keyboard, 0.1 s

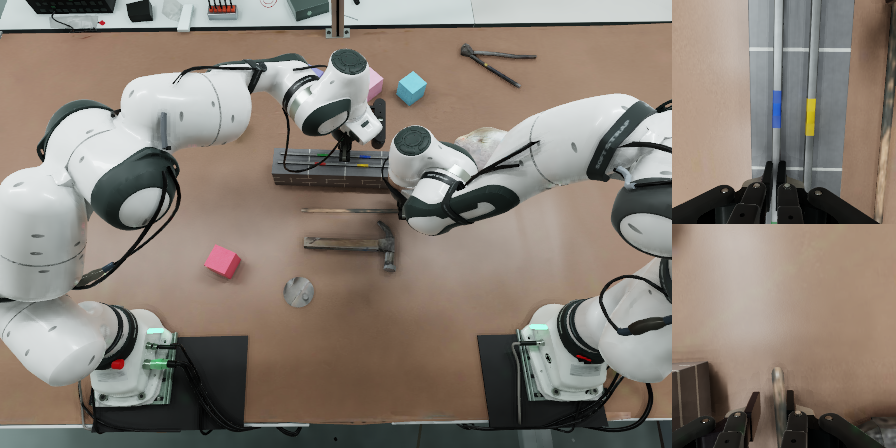R 177 1008 425, 11 99 3, -7 4 -100, 26. L 17 953 555, -1 100 0, -5 0 -100, 7. Camera 1037, -1 94 35, 100 1 0

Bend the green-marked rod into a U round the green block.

R> r16 q1 j1 x1 L> r9 x7
